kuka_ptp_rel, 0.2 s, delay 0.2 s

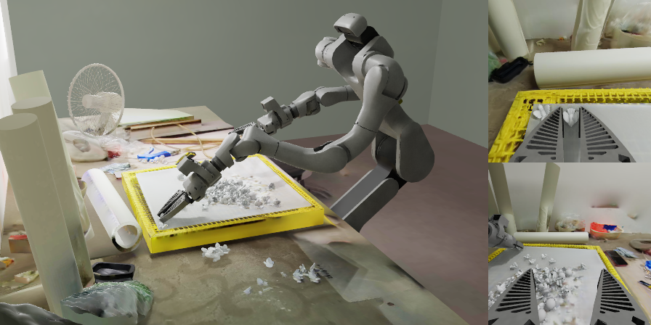R joints -127 3 9 -163 4 -17 6, 341 -265 209, 93 -1 -36, 0 -100 2, 119. L joints 29 -3 24 -87 -33 52 41, 704 20 68, 76 -3 -65, -3 -100 1, 29. Camera 1035 1678 867, -33 -88 -34, -94 35 0

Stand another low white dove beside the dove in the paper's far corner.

L: PTP_REL {A1 0.01, A2 -0.04, A3 0.19, A4 0.35, A5 0.24, A6 -0.42, A7 0.07}
L: GRIP(42.3)
